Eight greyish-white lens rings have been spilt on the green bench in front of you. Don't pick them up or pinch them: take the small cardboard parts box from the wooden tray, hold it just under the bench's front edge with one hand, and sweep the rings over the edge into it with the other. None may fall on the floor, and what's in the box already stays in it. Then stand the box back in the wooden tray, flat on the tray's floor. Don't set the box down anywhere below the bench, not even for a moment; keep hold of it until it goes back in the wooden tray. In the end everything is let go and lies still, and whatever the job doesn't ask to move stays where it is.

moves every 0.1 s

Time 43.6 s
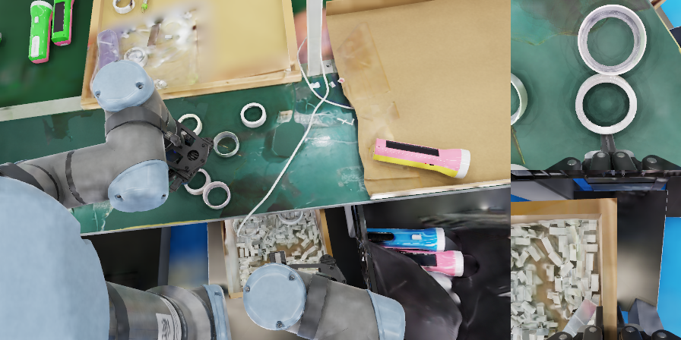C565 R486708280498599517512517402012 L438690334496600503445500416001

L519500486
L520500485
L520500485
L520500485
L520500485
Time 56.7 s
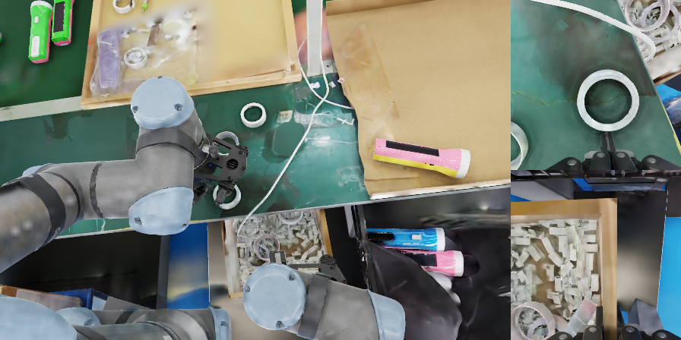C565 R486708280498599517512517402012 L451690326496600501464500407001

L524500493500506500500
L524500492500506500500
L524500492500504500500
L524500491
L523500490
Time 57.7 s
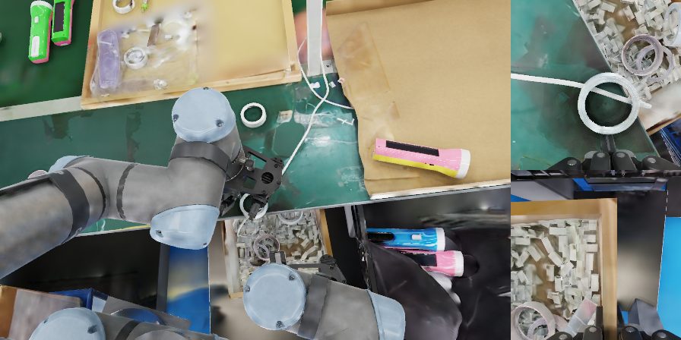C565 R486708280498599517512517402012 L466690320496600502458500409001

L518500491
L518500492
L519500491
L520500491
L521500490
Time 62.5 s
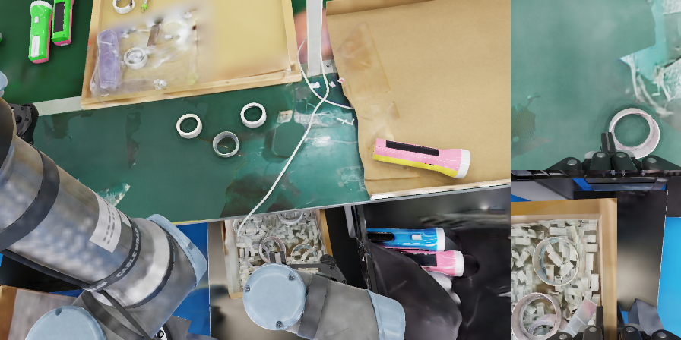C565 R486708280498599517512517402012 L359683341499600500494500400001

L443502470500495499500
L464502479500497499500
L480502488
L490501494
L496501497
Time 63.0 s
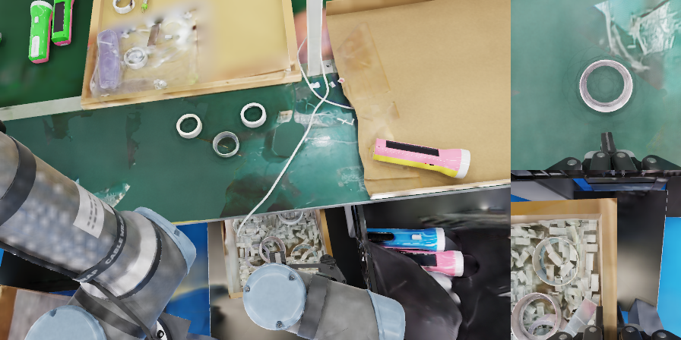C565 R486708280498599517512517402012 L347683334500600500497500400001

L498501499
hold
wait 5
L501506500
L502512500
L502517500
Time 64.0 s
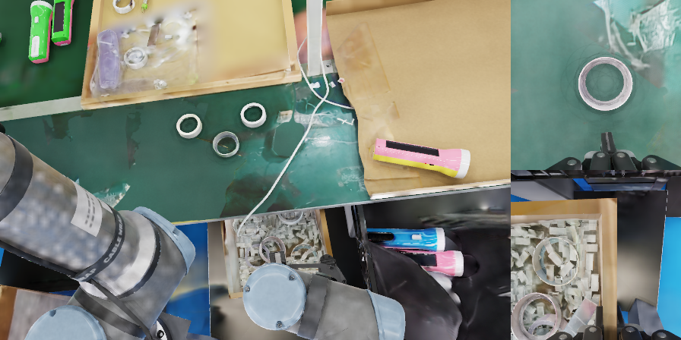C565 R486708280498599517512517402012 L347685334500600500498500400001

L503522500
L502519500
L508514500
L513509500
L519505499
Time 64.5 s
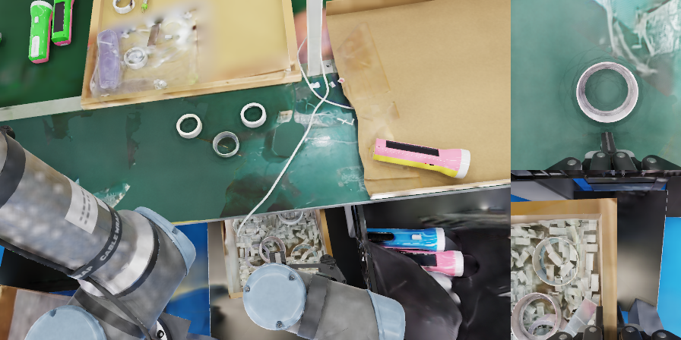C565 R486708280498599517512517402012 L348690334500600500498500400001

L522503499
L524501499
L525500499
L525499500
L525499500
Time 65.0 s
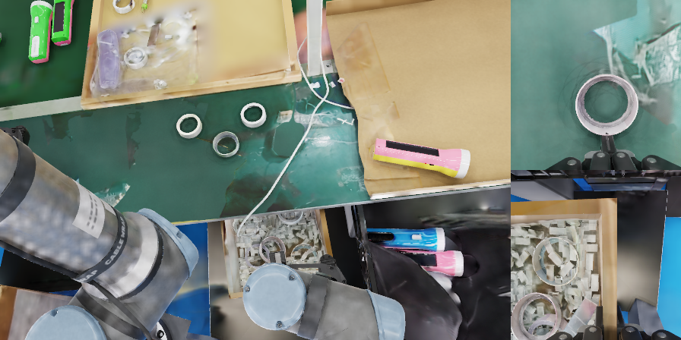C565 R486708280498599517512517402012 L355690334501600500498500400001

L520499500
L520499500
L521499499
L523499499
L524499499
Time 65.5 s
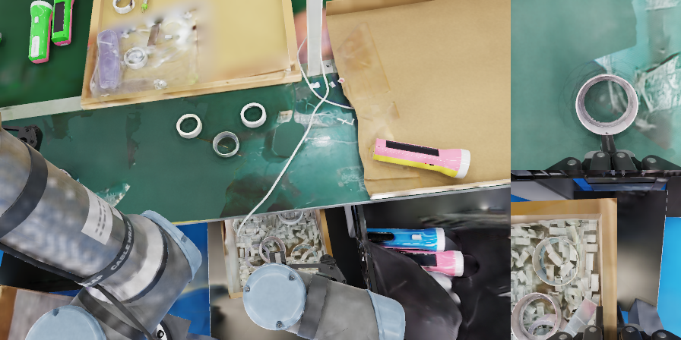C565 R486708280498599517512517402012 L362690334501600500498500400001

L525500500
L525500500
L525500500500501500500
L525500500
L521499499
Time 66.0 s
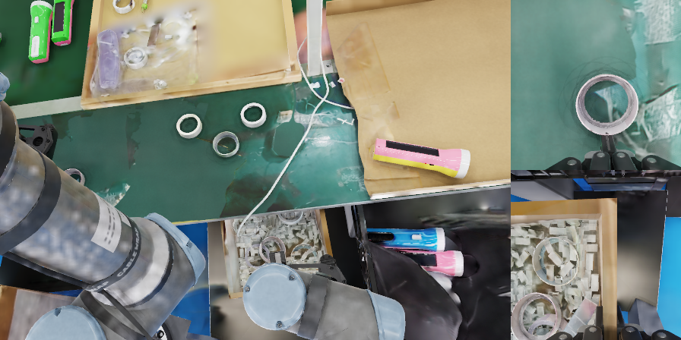C565 R486708280498599517512517402012 L369690334501600500497500400001

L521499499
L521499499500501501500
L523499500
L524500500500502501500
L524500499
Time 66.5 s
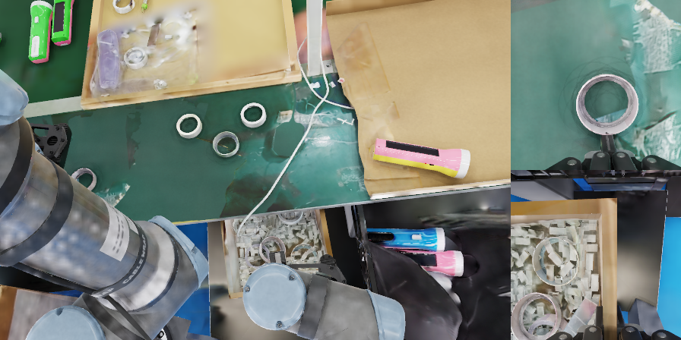C565 R486708280498599517512517402012 L376690334500600500496500400001

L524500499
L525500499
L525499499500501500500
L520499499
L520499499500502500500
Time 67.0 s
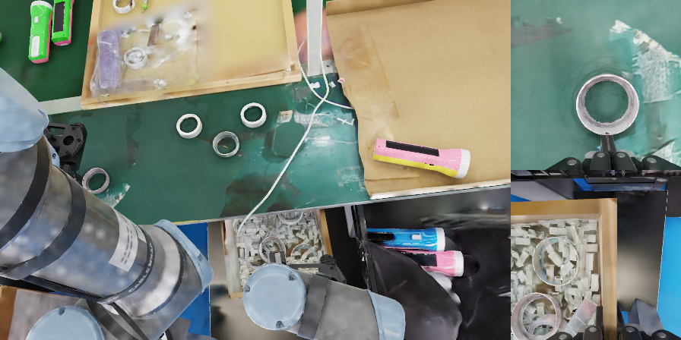C565 R486708280498599517512517402012 L383690334500600500495500400001

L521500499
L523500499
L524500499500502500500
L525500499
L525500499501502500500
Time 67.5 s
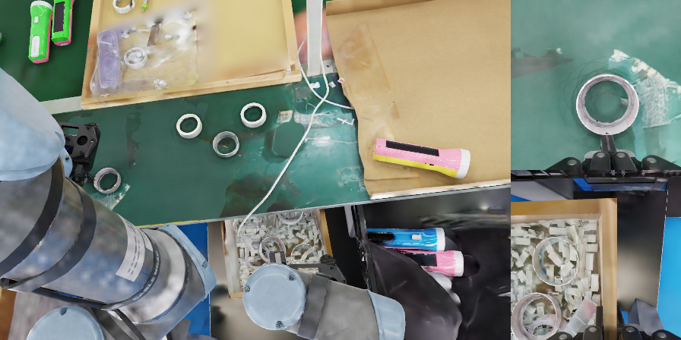C565 R486708280498599517512517402012 L389690334500600499493499400001

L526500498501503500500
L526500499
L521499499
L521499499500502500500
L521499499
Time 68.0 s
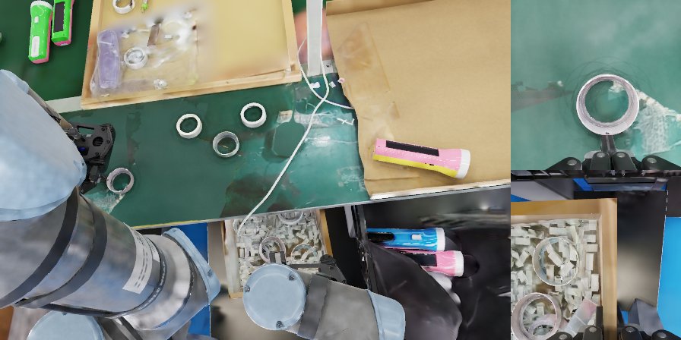C565 R486708280498599517512517402012 L396690333500600500490500400001

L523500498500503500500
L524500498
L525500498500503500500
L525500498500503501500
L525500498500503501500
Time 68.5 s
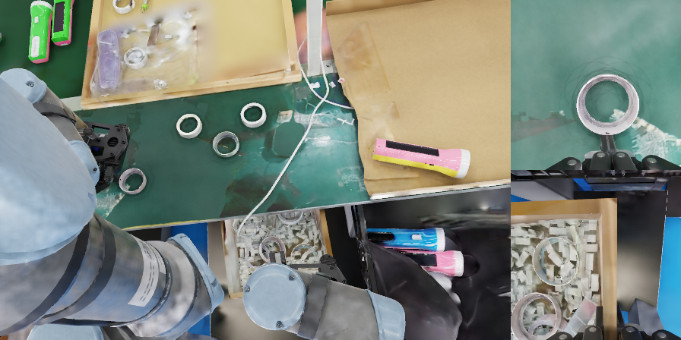C565 R486708280498599517512517402012 L403690333500600500488500401001

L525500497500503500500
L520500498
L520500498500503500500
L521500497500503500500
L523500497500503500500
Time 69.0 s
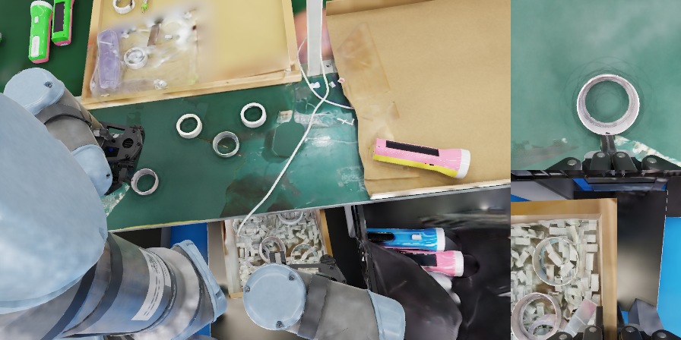C565 R486708280498599517512517402012 L410690333500600500485500401001

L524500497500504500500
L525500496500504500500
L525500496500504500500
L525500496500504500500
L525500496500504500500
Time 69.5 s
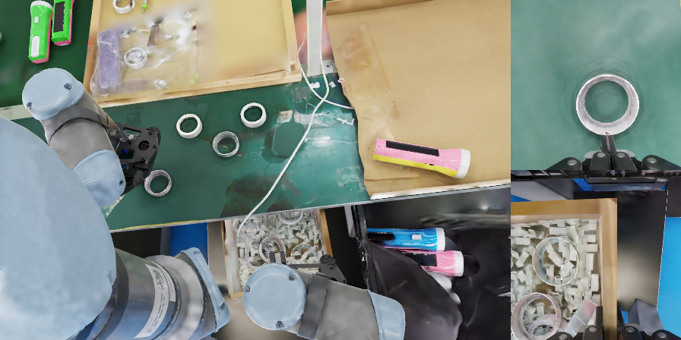C565 R486708280498599517512517402012 L417690332500600500481500402001

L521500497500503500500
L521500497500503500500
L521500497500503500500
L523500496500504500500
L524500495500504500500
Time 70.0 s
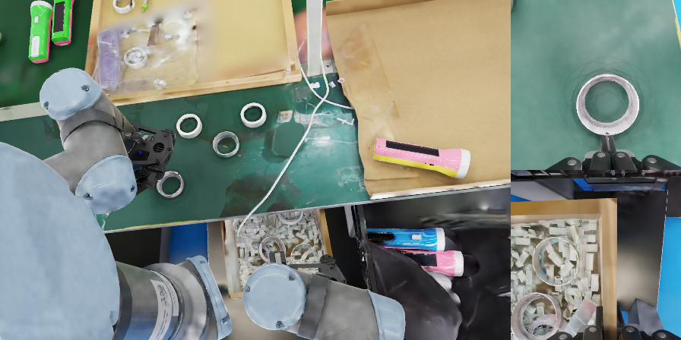C565 R486708280498599517512517402012 L423690331500600500477500403001

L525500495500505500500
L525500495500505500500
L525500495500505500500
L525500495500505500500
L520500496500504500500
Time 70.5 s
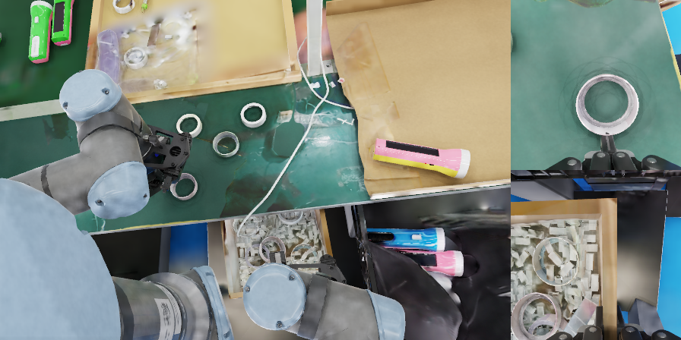C565 R486708280498599517512517402012 L431690330500600500472500404001

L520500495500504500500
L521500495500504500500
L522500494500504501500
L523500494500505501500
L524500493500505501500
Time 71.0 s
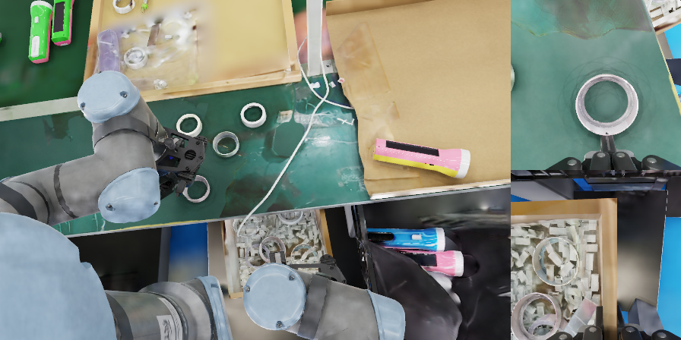C565 R486708280498599517512517402012 L437690328500600500468500405001

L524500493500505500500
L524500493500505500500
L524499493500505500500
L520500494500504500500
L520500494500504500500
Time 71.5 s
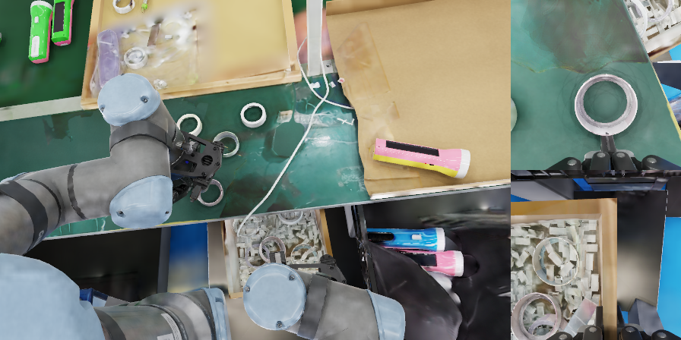C565 R486708280498599517512517402012 L444690326500600499463499407001

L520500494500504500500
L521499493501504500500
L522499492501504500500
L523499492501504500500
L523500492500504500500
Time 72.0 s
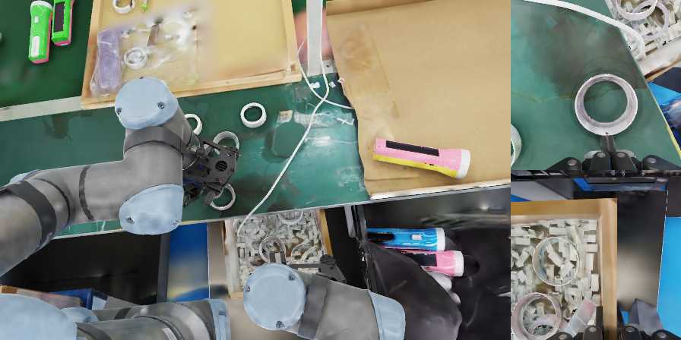C565 R486708280498599517512517402012 L450690324500600500459500409001

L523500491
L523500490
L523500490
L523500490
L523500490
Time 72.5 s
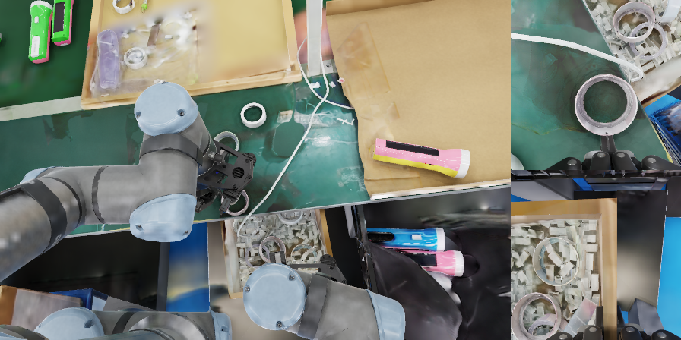C565 R486708280498599517512517402012 L457690322500600499458500409001

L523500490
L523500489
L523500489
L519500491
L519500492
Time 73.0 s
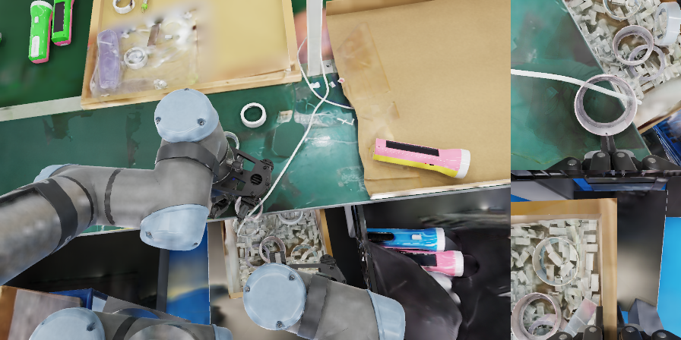C565 R486708280498599517512517402012 L464690318500600499457499410001

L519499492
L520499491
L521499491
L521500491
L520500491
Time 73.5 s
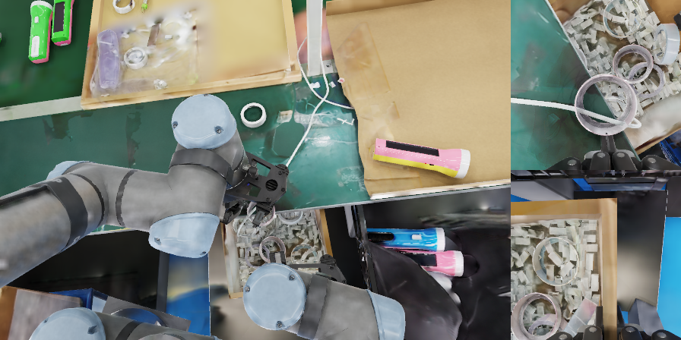C565 R486708280498599517512517402012 L470690315500600499457499410001

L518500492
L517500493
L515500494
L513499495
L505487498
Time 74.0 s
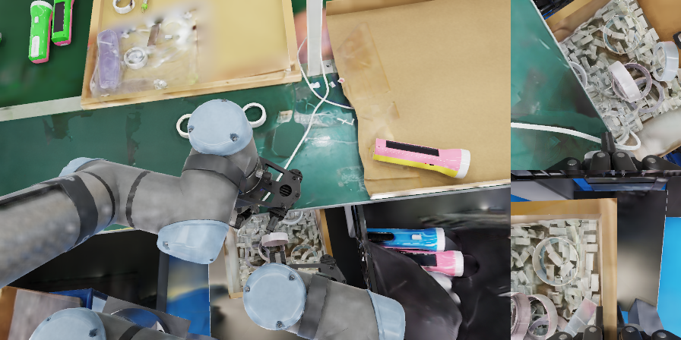C565 R486708280498599517512517402012 L474690313500600499457499410001

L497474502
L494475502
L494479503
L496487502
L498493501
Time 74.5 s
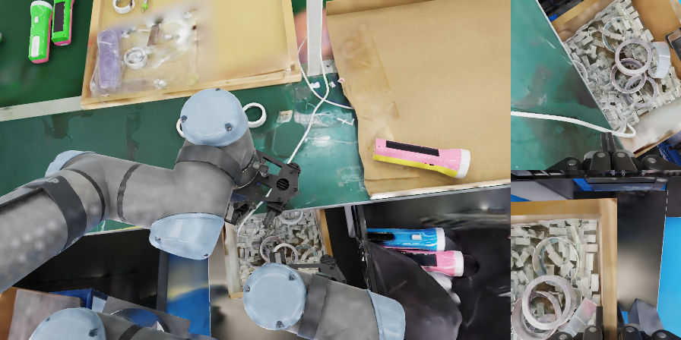C565 R486708280498599517512517402012 L474684314500600499457499410001

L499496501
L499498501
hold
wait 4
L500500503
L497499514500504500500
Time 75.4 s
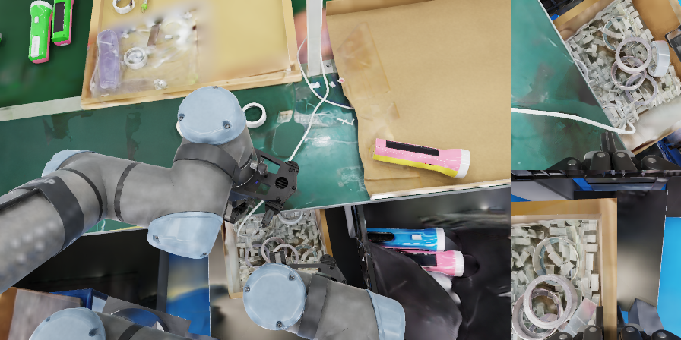C565 R486708280498599517512517402012 L473683314500600499457500410001

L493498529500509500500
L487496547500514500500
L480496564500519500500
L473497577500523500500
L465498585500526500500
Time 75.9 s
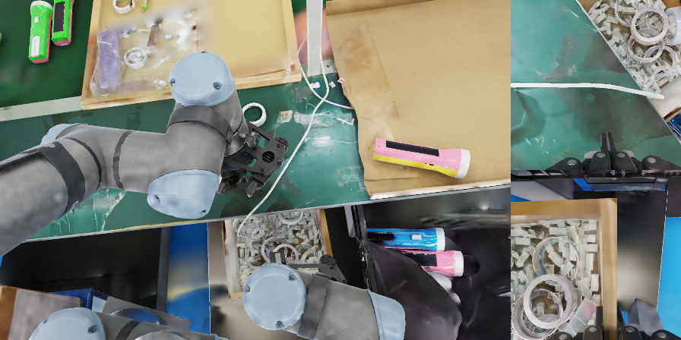C565 R486708280498599517512517402012 L469682329500600500444500417001

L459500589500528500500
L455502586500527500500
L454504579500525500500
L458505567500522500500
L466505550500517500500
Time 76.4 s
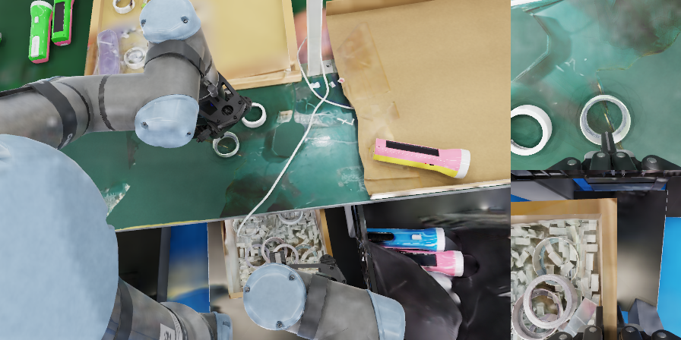C565 R486708280498599517512517402012 L458683352500600500425500433001

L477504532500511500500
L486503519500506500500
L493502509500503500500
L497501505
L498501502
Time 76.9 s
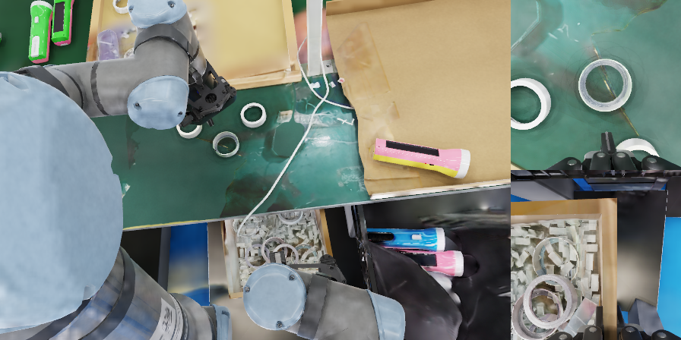C565 R486708280498599517512517402012 L452683360500600500420500441001

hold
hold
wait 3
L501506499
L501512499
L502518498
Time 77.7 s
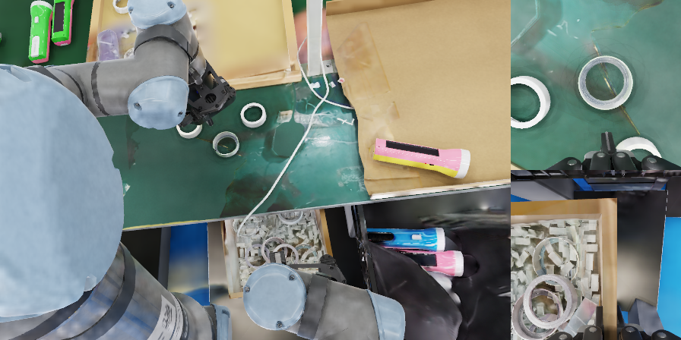C565 R486708280498599517512517402012 L452685360500600500419500441001

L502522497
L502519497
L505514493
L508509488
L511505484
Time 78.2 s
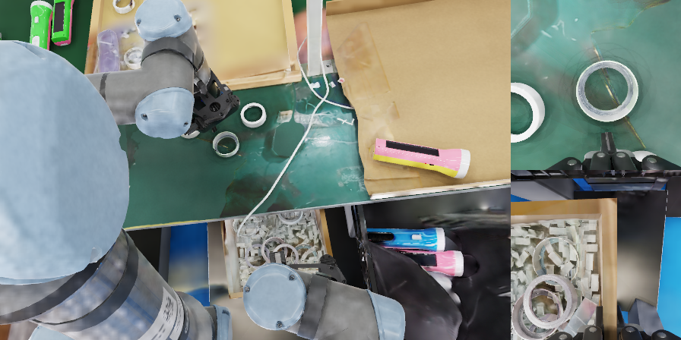C565 R486708280498599517512517402012 L453690359500600500419500441001

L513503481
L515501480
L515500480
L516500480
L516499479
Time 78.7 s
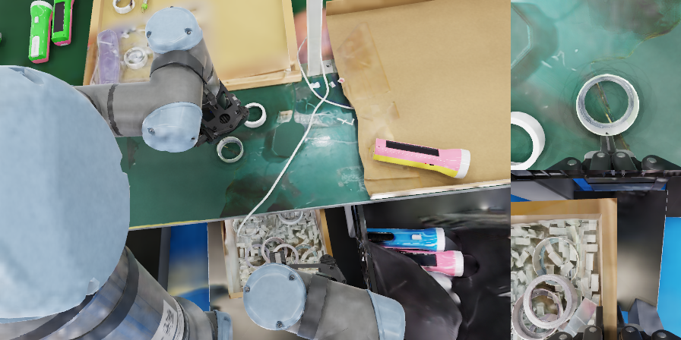C565 R486708280498599517512517402012 L457690353500600500419500441001

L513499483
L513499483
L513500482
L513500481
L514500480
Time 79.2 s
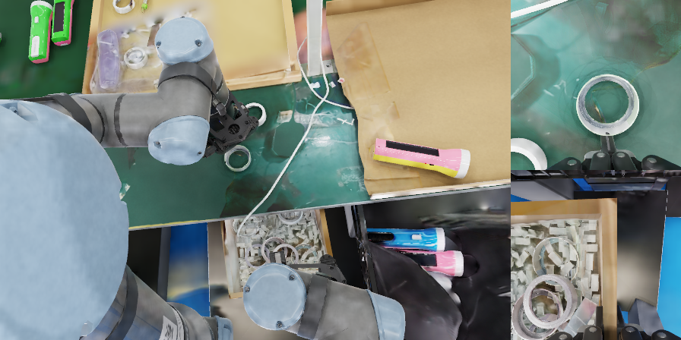C565 R486708280498599517512517402012 L461690348500600500419500441001

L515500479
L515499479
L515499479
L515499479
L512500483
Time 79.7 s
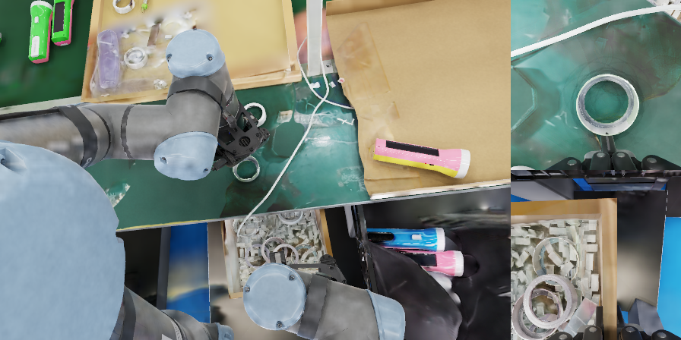C565 R486708280498599517512517402012 L465690342500600500419500441001

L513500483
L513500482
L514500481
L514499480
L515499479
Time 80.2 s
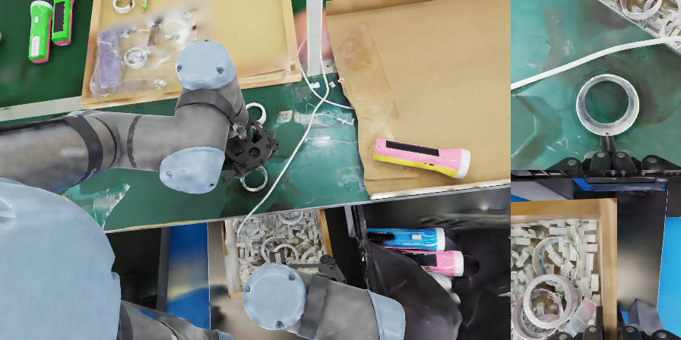C565 R486708280498599517512517402012 L469690337500600500419500441001

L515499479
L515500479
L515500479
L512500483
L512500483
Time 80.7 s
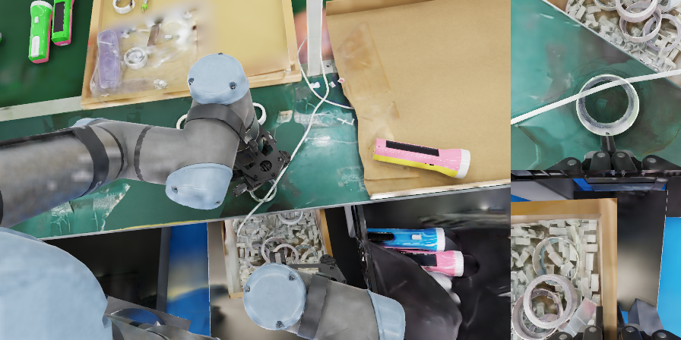C565 R486708280498599517512517402012 L474690331500600500419500441001

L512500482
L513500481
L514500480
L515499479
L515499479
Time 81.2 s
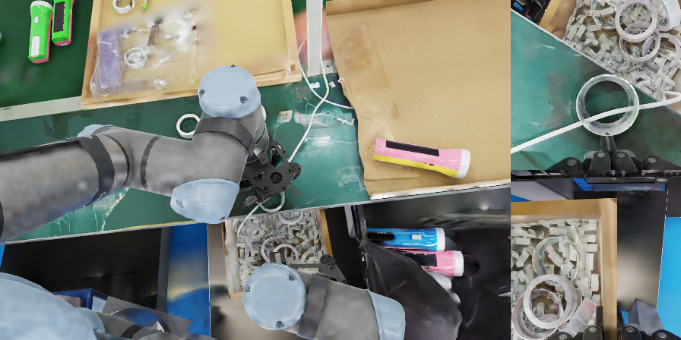C565 R486708280498599517512517402012 L477690326500600500419500441001

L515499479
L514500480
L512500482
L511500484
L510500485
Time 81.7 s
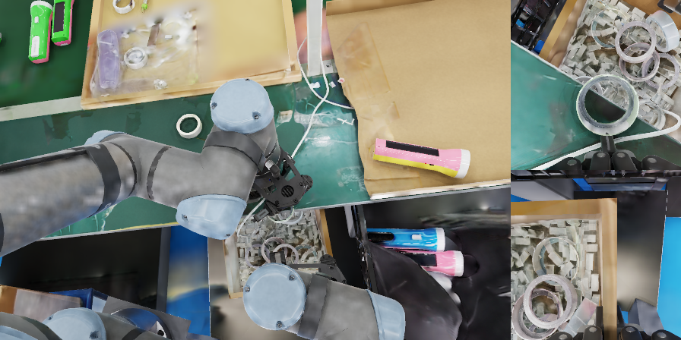C565 R486708280498599517512517402012 L481690320500600500419500441001

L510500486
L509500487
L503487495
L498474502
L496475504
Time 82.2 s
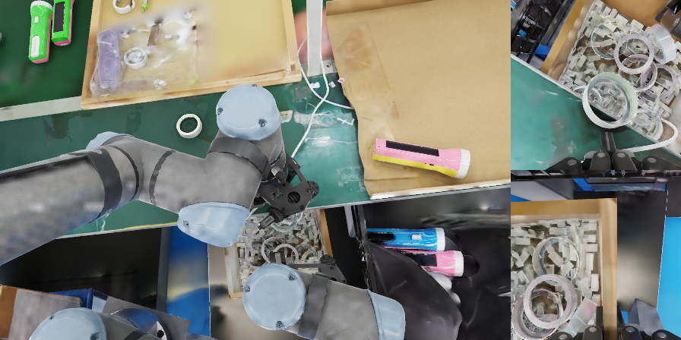C565 R486708280498599517512517402012 L483688318500600500419500441001

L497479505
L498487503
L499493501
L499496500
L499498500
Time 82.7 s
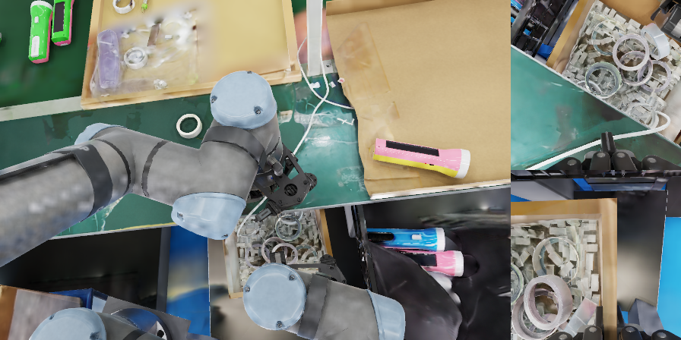C565 R486708280498599517512517402012 L483684319500600500419500441001

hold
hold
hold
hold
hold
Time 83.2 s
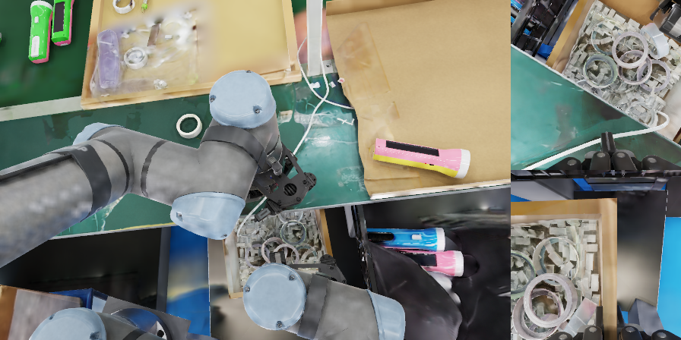C565 R486708280498599517512517402012 L482683319500600500419500441001

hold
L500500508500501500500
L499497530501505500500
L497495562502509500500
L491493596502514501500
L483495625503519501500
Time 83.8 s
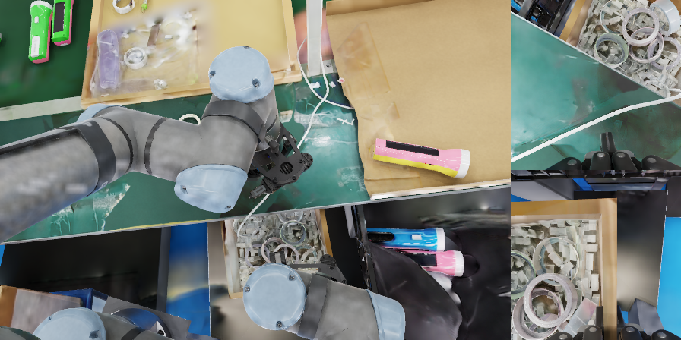C565 R486708280498599517512517402012 L482682331500600501416500446001

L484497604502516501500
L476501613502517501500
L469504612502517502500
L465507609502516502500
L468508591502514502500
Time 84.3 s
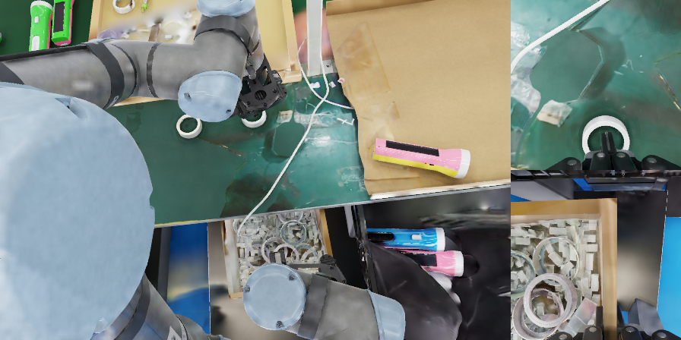C565 R486708280498599517512517402012 L475682366499600504407500462001

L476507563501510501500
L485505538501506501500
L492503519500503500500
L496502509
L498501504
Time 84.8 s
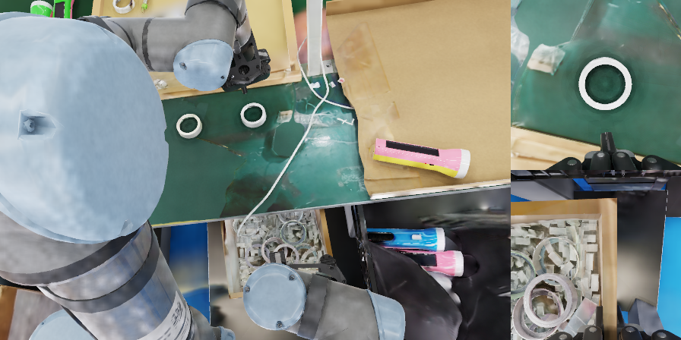C565 R486708280498599517512517402012 L470683378498600505405500468001

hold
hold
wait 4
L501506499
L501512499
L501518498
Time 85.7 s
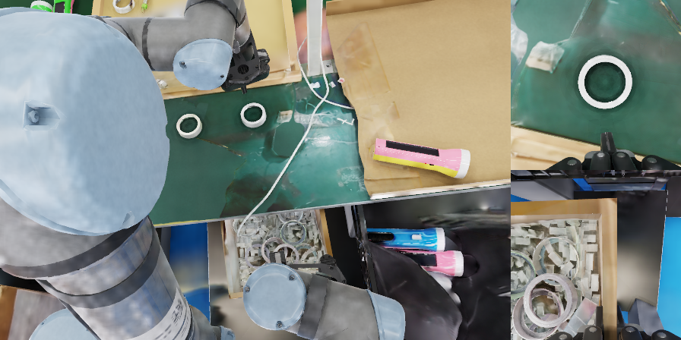C565 R486708280498599517512517402012 L470685378499600504405500468001

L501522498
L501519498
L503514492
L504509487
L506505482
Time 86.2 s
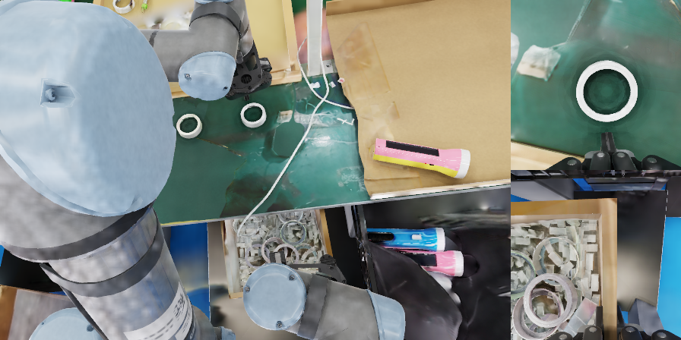C565 R486708280498599517512517402012 L470690377499600504405500468001

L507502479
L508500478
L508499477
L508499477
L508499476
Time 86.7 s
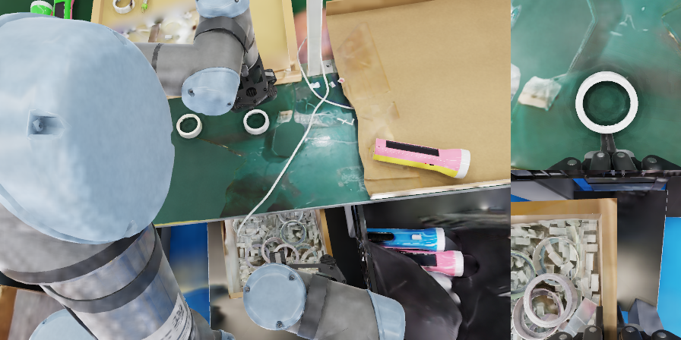C565 R486708280498599517512517402012 L473690370499600504405500468001

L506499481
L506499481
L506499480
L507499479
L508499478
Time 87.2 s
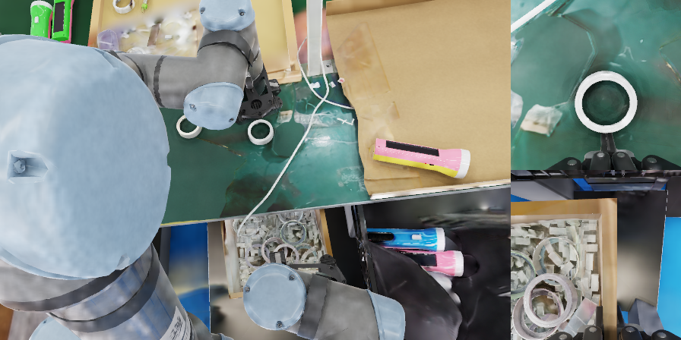C565 R486708280498599517512517402012 L475690364499600504405500468001

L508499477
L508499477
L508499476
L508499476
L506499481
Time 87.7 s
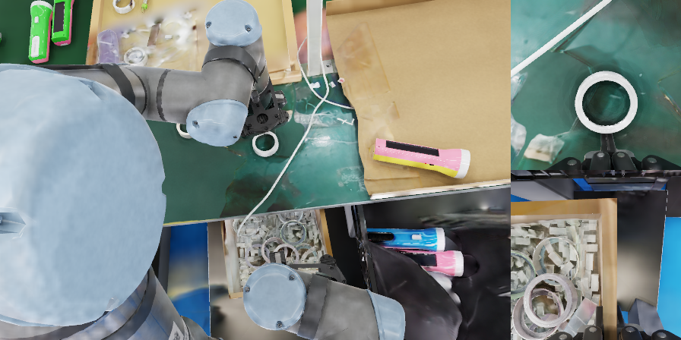C565 R486708280498599517512517402012 L477690357499600504405500468001

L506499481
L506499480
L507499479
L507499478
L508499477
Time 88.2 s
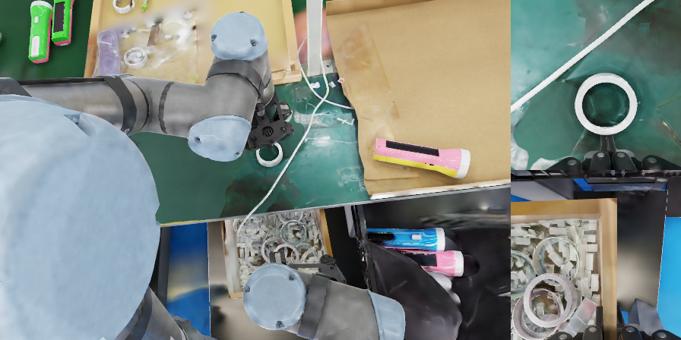C565 R486708280498599517512517402012 L479690352499600504405500468001

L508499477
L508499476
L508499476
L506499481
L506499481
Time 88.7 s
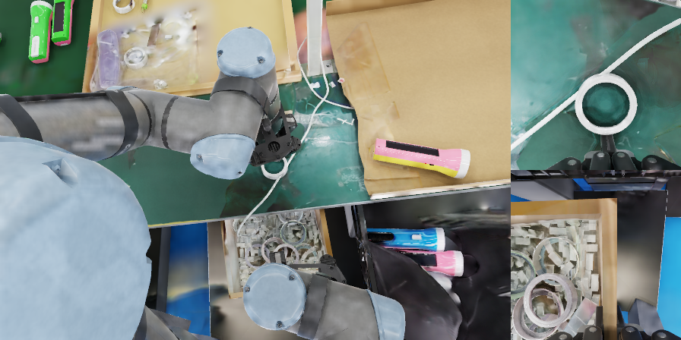C565 R486708280498599517512517402012 L481690344499600504405500468001

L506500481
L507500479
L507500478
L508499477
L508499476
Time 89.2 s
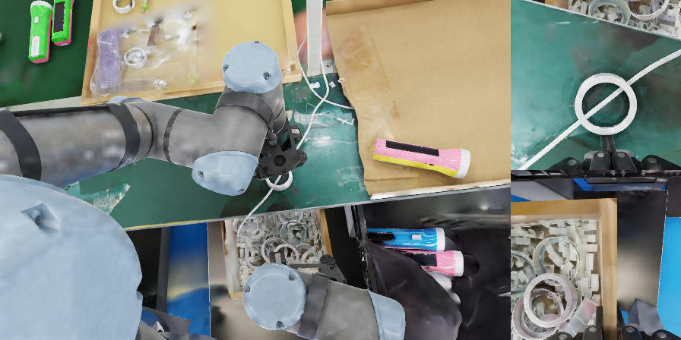C565 R486708280498599517512517402012 L484690338499600504405500468001

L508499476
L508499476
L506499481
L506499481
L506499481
